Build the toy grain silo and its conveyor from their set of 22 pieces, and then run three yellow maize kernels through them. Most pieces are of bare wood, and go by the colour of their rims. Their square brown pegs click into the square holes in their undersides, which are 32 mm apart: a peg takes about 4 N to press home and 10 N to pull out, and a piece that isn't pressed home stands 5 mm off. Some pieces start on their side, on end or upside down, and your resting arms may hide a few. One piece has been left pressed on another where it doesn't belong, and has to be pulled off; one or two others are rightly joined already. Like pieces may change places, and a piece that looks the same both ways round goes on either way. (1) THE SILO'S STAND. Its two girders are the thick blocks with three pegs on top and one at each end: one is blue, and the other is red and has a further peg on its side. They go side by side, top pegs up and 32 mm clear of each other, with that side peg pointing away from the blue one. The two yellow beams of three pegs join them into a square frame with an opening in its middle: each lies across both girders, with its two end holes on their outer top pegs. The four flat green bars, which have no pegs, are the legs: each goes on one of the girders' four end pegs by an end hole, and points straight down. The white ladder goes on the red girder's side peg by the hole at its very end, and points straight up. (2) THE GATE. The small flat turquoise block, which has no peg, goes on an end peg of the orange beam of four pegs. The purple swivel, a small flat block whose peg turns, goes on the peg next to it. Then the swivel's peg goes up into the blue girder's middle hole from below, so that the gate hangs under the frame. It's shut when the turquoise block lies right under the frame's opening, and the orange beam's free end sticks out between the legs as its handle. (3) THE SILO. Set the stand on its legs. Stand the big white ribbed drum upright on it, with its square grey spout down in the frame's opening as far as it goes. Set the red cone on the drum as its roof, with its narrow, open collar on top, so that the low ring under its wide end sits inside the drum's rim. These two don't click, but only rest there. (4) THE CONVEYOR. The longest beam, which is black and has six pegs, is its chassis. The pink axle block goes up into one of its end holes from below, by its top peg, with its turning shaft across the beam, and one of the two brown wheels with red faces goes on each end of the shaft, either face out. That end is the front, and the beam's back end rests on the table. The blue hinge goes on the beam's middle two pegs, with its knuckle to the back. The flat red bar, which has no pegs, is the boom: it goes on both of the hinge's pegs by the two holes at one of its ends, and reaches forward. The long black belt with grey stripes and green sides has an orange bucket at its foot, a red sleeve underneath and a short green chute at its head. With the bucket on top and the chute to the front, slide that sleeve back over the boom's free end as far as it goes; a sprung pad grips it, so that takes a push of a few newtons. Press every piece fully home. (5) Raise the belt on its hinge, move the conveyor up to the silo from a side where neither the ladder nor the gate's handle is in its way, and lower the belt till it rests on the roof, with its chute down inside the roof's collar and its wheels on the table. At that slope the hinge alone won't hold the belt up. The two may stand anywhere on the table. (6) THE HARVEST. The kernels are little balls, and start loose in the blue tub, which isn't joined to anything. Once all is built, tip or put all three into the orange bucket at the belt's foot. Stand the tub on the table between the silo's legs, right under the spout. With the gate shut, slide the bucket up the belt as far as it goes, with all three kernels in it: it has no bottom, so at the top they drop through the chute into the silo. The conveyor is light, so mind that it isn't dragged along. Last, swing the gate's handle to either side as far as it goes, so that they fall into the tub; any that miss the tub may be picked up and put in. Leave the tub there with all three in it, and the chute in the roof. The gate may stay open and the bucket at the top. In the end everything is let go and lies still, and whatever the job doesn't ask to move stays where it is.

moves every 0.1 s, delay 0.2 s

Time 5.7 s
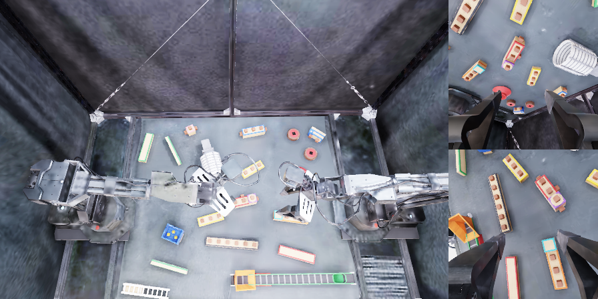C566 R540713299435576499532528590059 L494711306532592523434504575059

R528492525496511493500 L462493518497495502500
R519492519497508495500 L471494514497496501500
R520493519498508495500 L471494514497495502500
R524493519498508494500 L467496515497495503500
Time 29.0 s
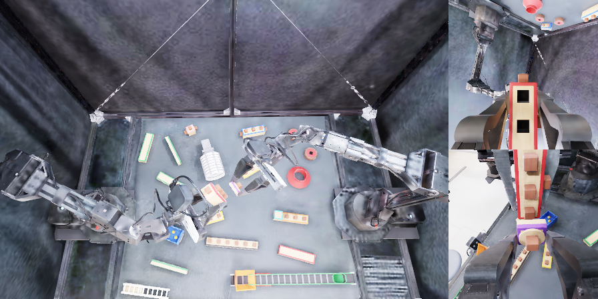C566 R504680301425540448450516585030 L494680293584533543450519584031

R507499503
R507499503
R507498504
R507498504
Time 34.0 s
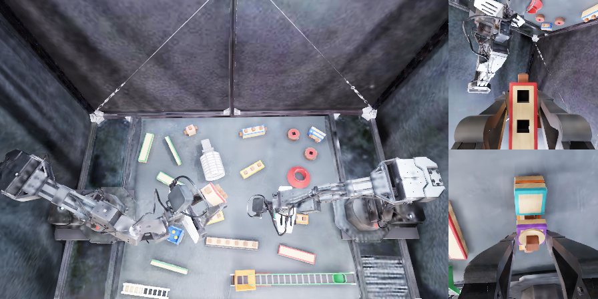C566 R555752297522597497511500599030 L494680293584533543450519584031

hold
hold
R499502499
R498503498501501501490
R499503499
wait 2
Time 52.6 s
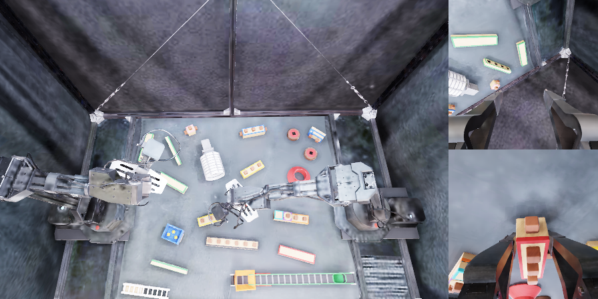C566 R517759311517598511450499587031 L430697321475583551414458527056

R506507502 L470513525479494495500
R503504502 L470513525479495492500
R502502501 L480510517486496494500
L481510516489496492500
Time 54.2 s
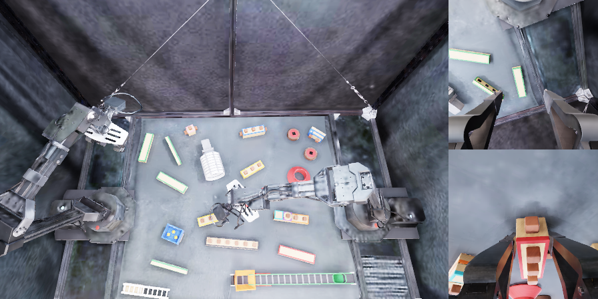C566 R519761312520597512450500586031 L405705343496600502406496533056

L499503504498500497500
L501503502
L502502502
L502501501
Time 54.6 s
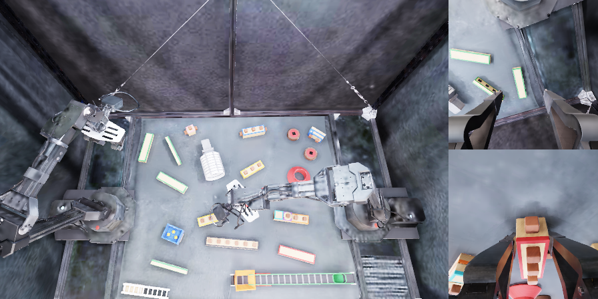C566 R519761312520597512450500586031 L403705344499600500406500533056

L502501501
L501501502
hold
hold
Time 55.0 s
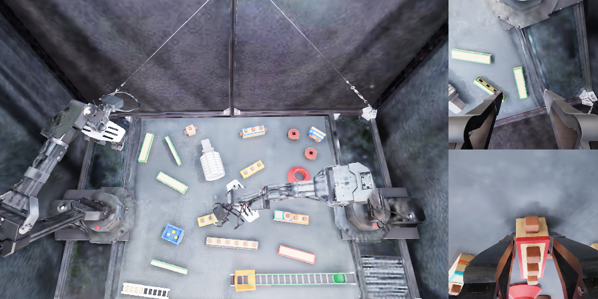C566 R519761312520597512450500586031 L404706344500600499406500534056

hold
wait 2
R500500499500500500526
R500500499500500500526
R500500500500501500522
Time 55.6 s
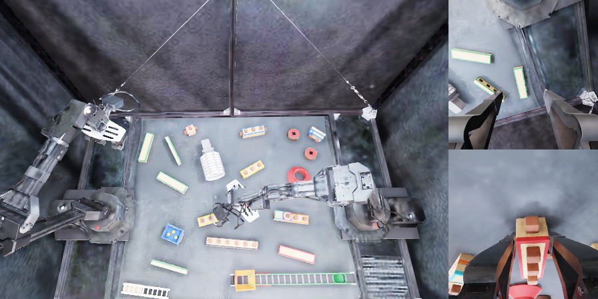C566 R519761312520597512450500586032 L404706344500600499406501534056

R500499501500501500505
R496488498
R493476496
R490467496
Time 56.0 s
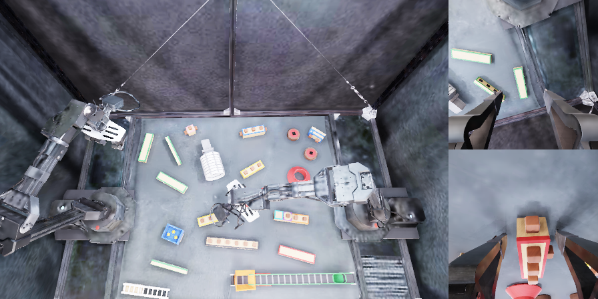C566 R519761312521597512450500586055 L404706344500600499406501534056

R487461494
R488466494500499503500
R489474494500498504500
R492483497500498503500
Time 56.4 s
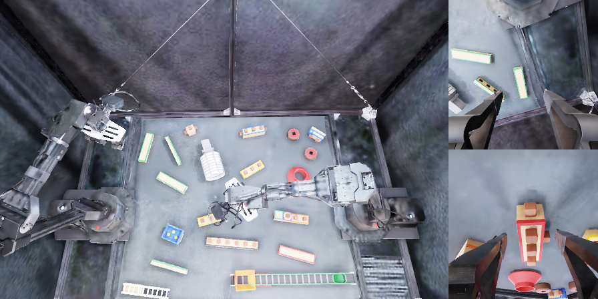C566 R518754311524596512451501587055 L404706344500600499406501534056

R493487497500499503500
R494489498500499503500
R494489498500500504500
R494490498500500504500
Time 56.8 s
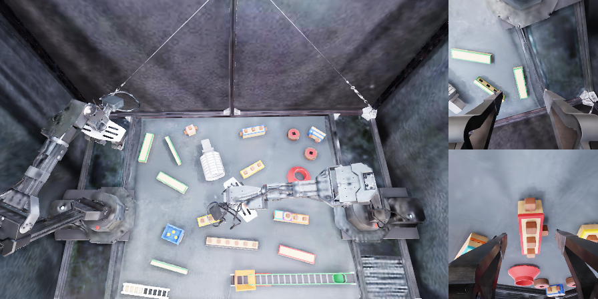C566 R518751310524596512450501587055 L404706344500600499406501534056

R495490498500500503500
R495492498
R497495499
R498497499
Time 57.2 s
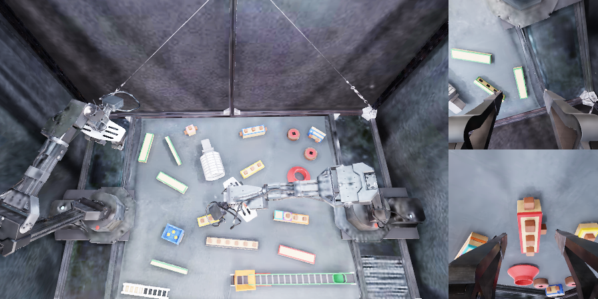C566 R517749310522597512450500587055 L404706344500600499406501534056

R499498500
hold
hold
hold
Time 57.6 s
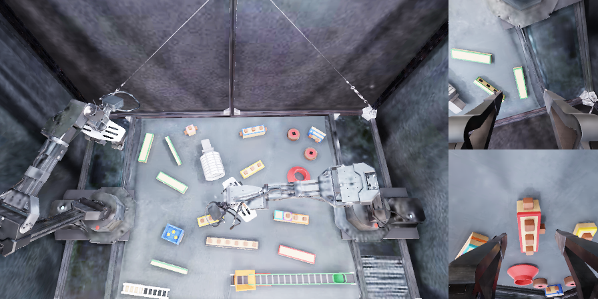C566 R516748310521597512450500586055 L404706344500600499406501534056

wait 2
R504513501
R509523502500500498500
R510524502
R510525503
R510526503
R510526505500501497500
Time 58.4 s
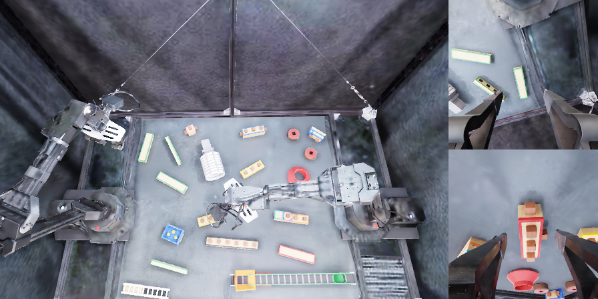C566 R517752310520597512449500586055 L404706344500600499406501534056

R510524504500500497500
R510522504500501497500
R509520505500501497500
R509520505500501497500
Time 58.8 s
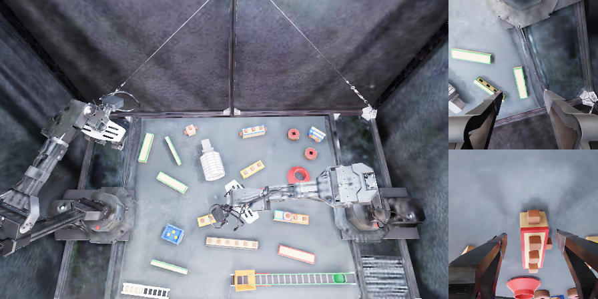C566 R518757310519597512449500586055 L404706344500600499406501534056

R509517505501501496500
R506512505501501497500
R503507505500501499500
R503507504
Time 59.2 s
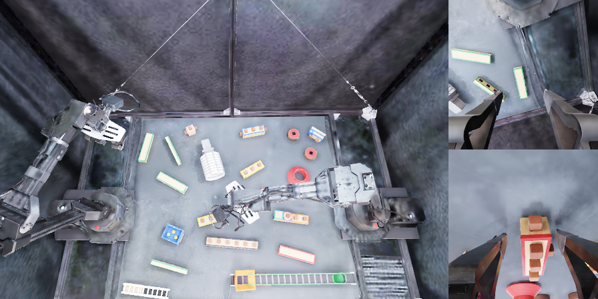C566 R518759310519597512448500586055 L404706344500600499406501534056

R504507504
R505507505
R505507504
R504507504
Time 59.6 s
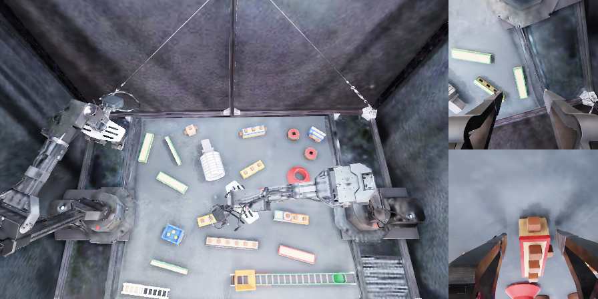C566 R518760310519598512448499586055 L404706344500600499406501534056

R505507504
R505507503
R504506502
R503504500
R501502500
hold
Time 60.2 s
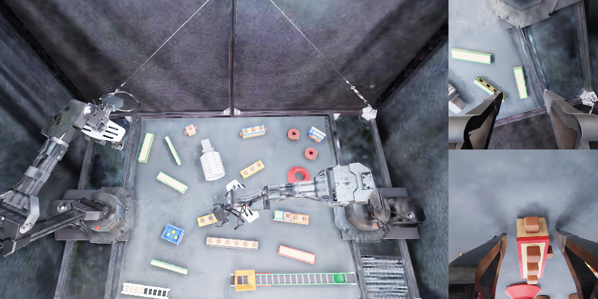C566 R519761311520597512449500586055 L404706344500600499406501534056

R500500500500500499460
R500500500500500500460
R499499500500500500460
R499499500500500500470
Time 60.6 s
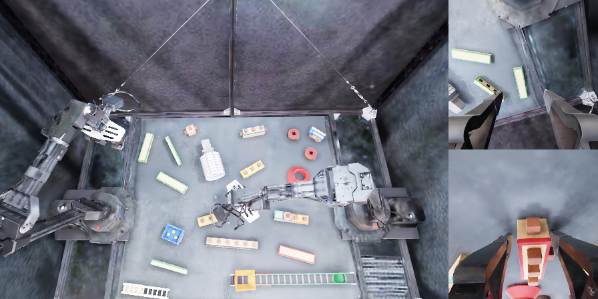C566 R519761311521597512449500586037 L404706344500600499406501534056

R499499500500500500470
R499499500501500500470
hold
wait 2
R498499499
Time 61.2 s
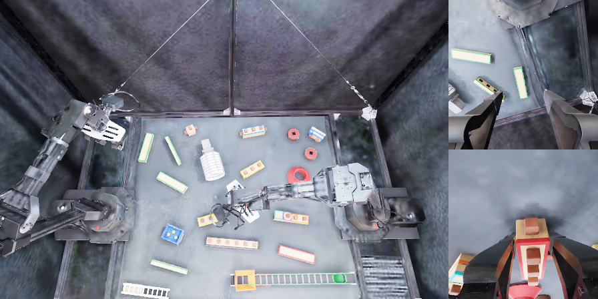C566 R520761311521597512449500586031 L404706344500600499406501534056

hold
hold
hold
hold
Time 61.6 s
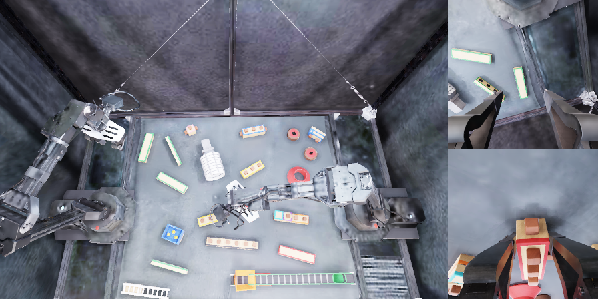C566 R519761312521597512449500586031 L404706344500600499406501534056

R496485500
R493470500
R482475500
R474483500
R473494500500500501490
R482500500
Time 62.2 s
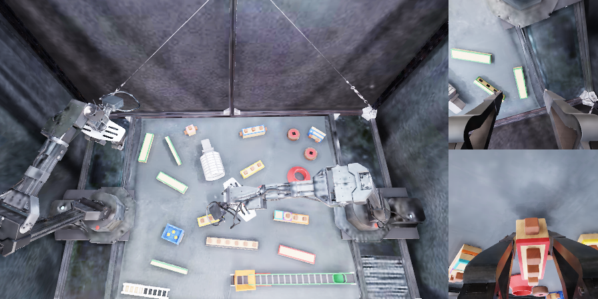C566 R515755312521597513450499587031 L404706344500600499406501534056

R491506498
R496509499
R498511498
R498510498
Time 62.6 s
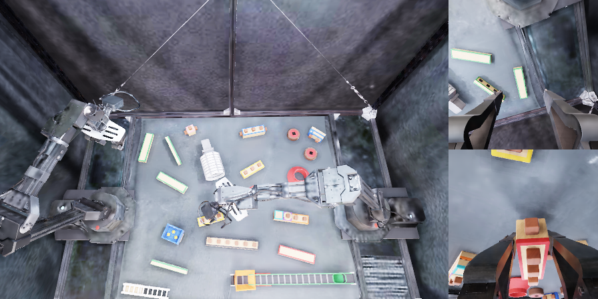C566 R510756312522597513451499587031 L404706344500600499406501534056

R499508498
R501507498
R501508498
R502509498
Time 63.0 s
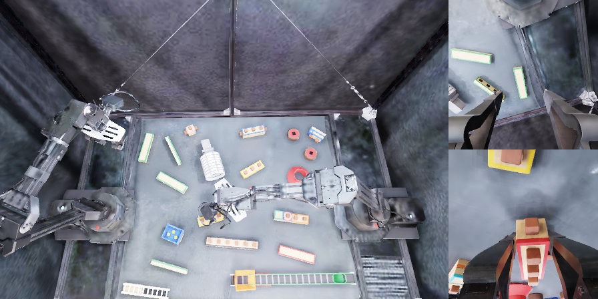C566 R509758312521597513450499587031 L404706344500600499406501534056

R503509498
R504506498
R504503499
R503502498
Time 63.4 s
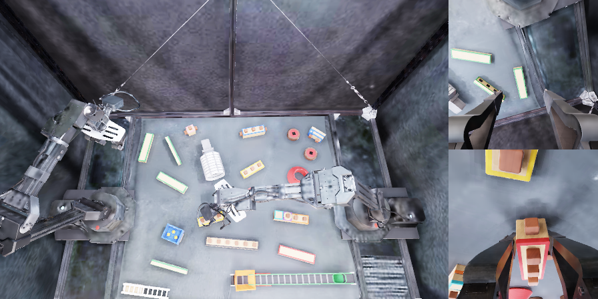C566 R508761312520597513450499587031 L404706344500600499406501534056

R503502499
R503502498
R503502499
hold
hold
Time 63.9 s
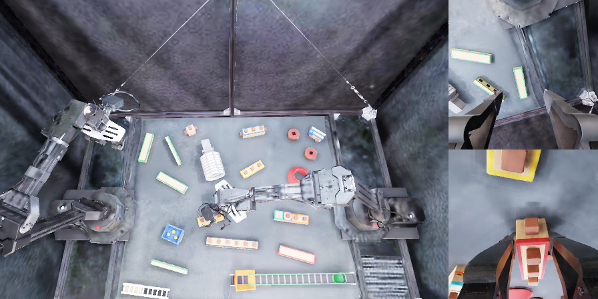C566 R509761312521597513450499587031 L404706344500600499406501534056

hold
R501500500499500500526
R500500500499500500526
R498497500500500501522
R495494501500500502505
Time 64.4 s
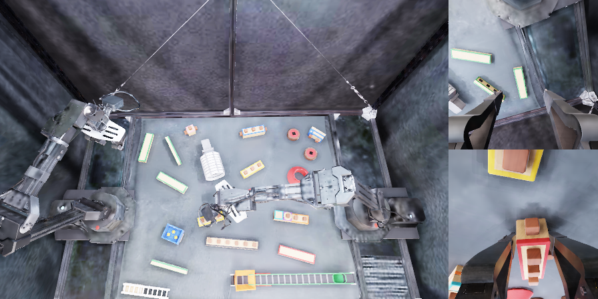C566 R509762312521597513450500587042 L404706344500600499406501534056

R491480499
R488466498
R488455499
R490451501499499504500
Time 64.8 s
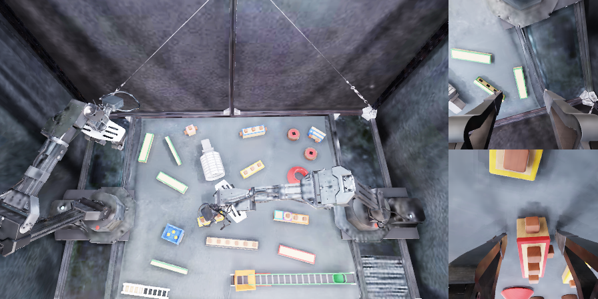C566 R509760311522597512451500587055 L404706344500600499406501534056

R501463514498499506500
R511479527497499507500
R517490536497501507500
R519494541496501507500
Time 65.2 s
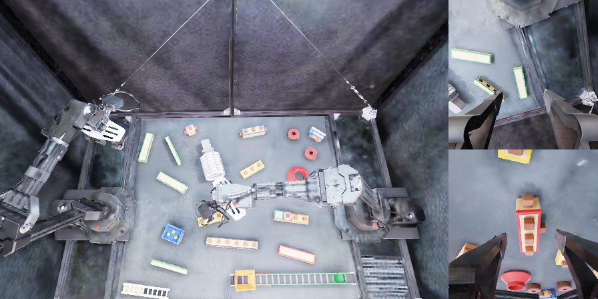C566 R508749311520597512449500586055 L404706344500600499406501534056

R519494540496501508500
R517493535496501508500
R517494536497501508500
R516495533497500507500
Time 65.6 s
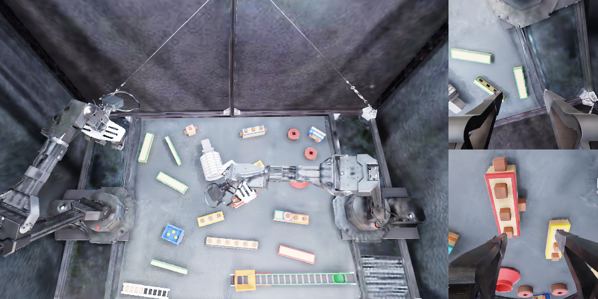C566 R515748325513599506449501586055 L404706344500600499406501534056

R515494531497500507500
R512495524497501506500
R510498520498501505500
R507501515499500504500
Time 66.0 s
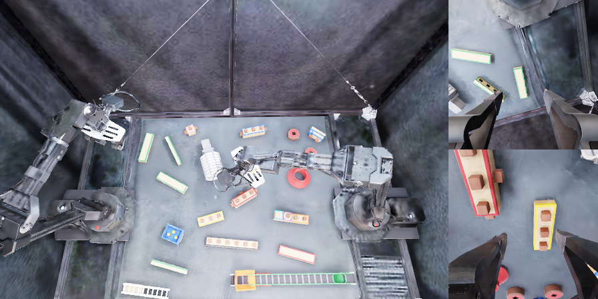C566 R520747336505600502449501586055 L404706344500600499406501534056

R506501514499500503500
R505501512
R504500512499500503500
R504500511499500503500
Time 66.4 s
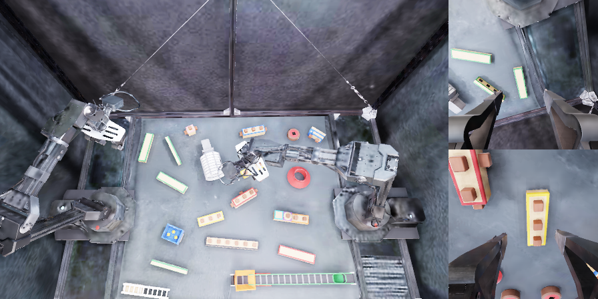C566 R523748340502600501449501586055 L404706344500600499406501534056

R504499510
R504499510
R503498508500501502500
R501498506
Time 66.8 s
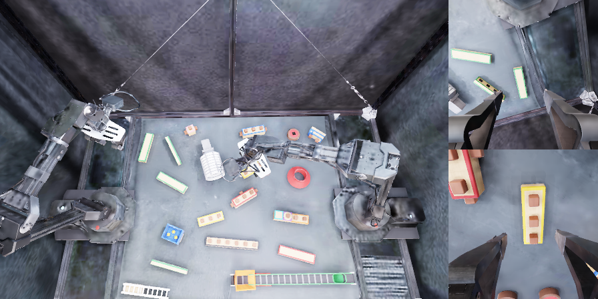C566 R524749343501600500449501586055 L404706344500600499406501534056

R500497505
R500497503
R500497504
R501498503
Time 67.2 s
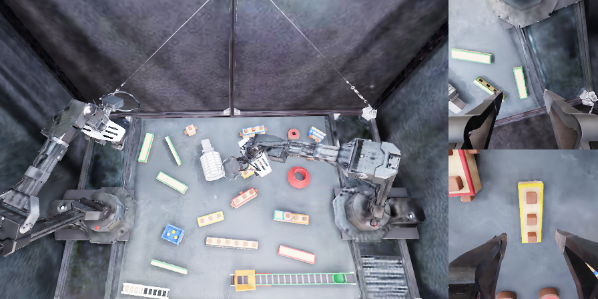C566 R524750344500600500450500586055 L404706344500600499406501534056

R500497503
R500498502
hold
hold
hold
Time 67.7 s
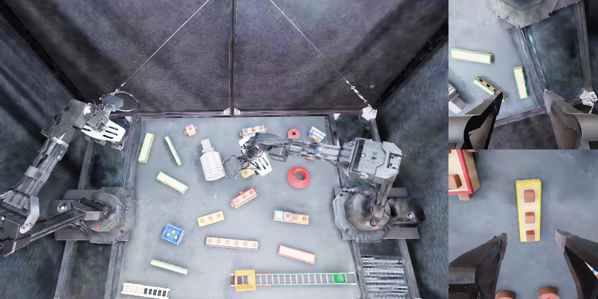C566 R525749344499600500450500587055 L404706344500600499406501534056

R502513499499500499500
R503523498
R504524498
R504526498
R503526499
R502525499
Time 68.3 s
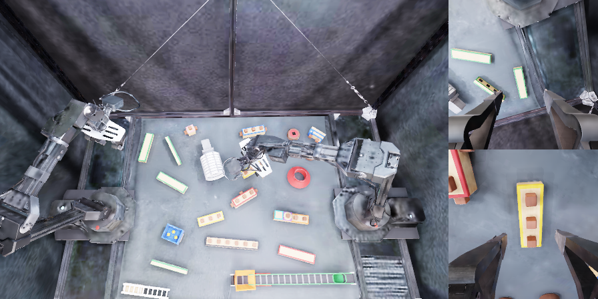C566 R525753344498600500450499587055 L404706344500600499406501534056

R502521499
R502519499
R503517499
R503516499
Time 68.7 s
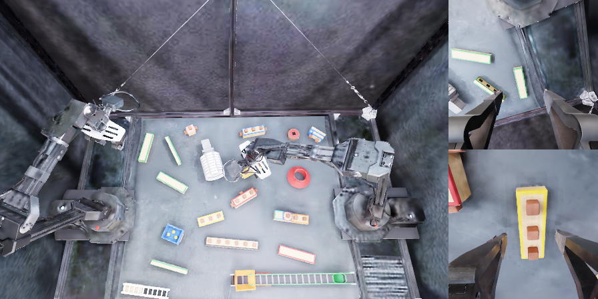C566 R525759344498600500450499587055 L404706344500600499406501534056

R503514498
R500508500
R498503501499500499500
R498503501
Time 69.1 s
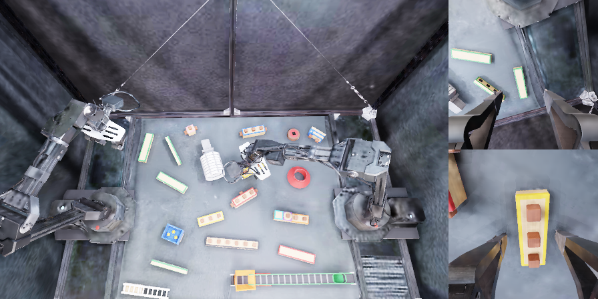C566 R525762344498600499450500587055 L404706344500600499406501534056

R497503502
R498504501
R499504501
R499504500
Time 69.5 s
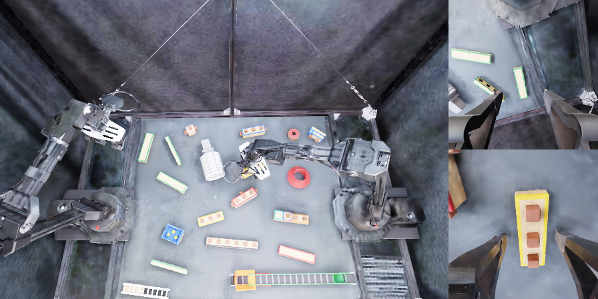C566 R525762344498600499450500587055 L404706344500600499406501534056

R499504501
R499503500
hold
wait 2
R499500500501500500460
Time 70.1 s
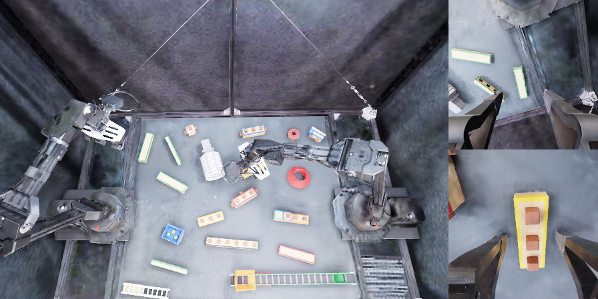C566 R524762344499600499450501587055 L404706344500600499406501534056

R500501500500500500460
R500501499500499500460
R500500499500500500470
R500500500500500500470
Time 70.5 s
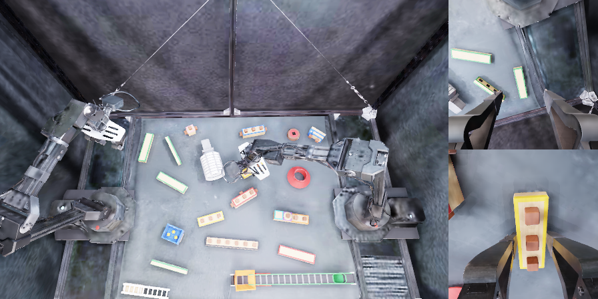C566 R524763345499600499450501586030 L404706344500600499406501534056

R500500499500500500470
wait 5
R500484502500503501490
R502469505500507500490
R502468510501514501490
R504477515501520501490
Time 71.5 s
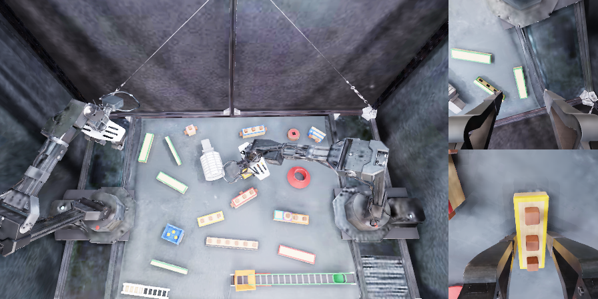C566 R525761344500600498451501587030 L404706344500600499406501534056

R504485518501522502490
R505487519501523502490
R504487519501523502490
R504487518501523501490
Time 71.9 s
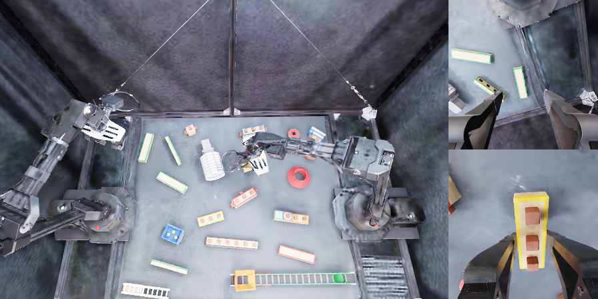C566 R527756348500600498472501596030 L404706344500600499406501534056

R504487518501523501490
R504488518501523501490
R505488519501523501490
R505490518501522501490
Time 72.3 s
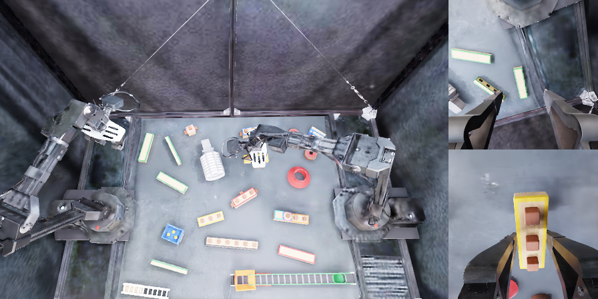C566 R529753353499600499500501600030 L404706344500600499406501534056

R505490518501522501490
R505491518501523501490
R505491517501523501490
R505492518501523501490
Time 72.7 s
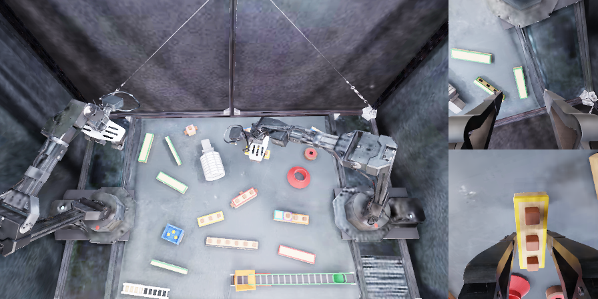C566 R530751358499600500527501596030 L404706344500600499406501534056

R506493518501523500490
R505493518501523500490
R507494518500522500490
R507494518500522500490
